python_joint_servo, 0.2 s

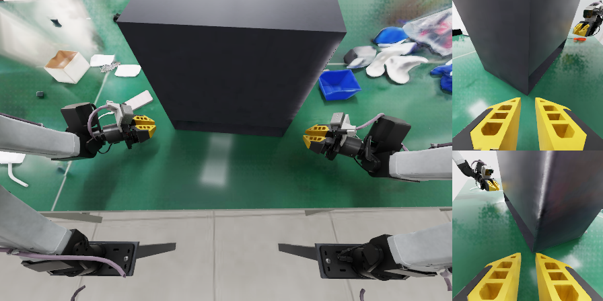R joints -9 102 30 37 -67 -35, 341 -251 86, 47 86 -22, 88 -47 2, 17. L joints 8 113 41 34 67 32, 386 253 69, 44 -87 -24, -88 -46 5, 17. Camera 53 -1 563, 44 1 -90, 1 -100 -1
right.servo_j([-0.160, 1.782, 0.516, 0.637, -1.162, -0.615])
right.gripper.move(0.017)
left.servo_j([0.140, 1.967, 0.722, 0.597, 1.172, 0.553])
left.gripper.move(0.017)

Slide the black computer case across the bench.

right.servo_j([-0.162, 1.798, 0.517, 0.623, -1.157, -0.600])
right.gripper.move(0.016)
left.servo_j([0.130, 1.930, 0.727, 0.575, 1.168, 0.562])
left.gripper.move(0.016)
